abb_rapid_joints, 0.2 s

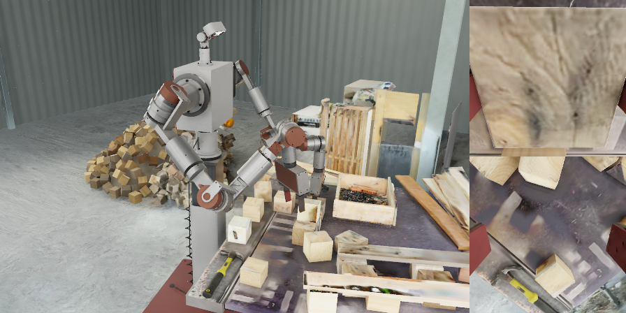R joints 145 -66 -111 -94 50 125 -11, 472 -320 265, 13 12 -98, 68 -73 0, 84. L joints -123 -100 147 -69 -22 95 -56, 505 109 75, -1 0 -100, -2 -100 0, 83. Torso joints 205. Base. Head 0 57. Camera 681 -1697 950, -29 89 -34, 95 31 0
T_ROB_R: MoveAbsJ [144.7,-65.8,-111.1,-94.4,49.7,125.4,-10.6], vmax, fine, tool0;
T_ROB_R: g_MoveTo 84.0;
T_ROB_L: MoveAbsJ [-122.6,-100.1,147.1,-68.7,-22.3,95.0,-55.5], vmax, fine, tool0;
T_ROB_L: g_MoveTo 82.8;
Set_torso [205.0];
Set_base [0.0,0.0,0.0];
Set_head [0.0,57.3];

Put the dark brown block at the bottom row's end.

T_ROB_L: MoveAbsJ [-122.6,-100.1,147.2,-68.5,-22.3,94.8,-55.5], vmax, fine, tool0;
T_ROB_L: g_MoveTo 67.6;
Set_head [0.0,57.2];
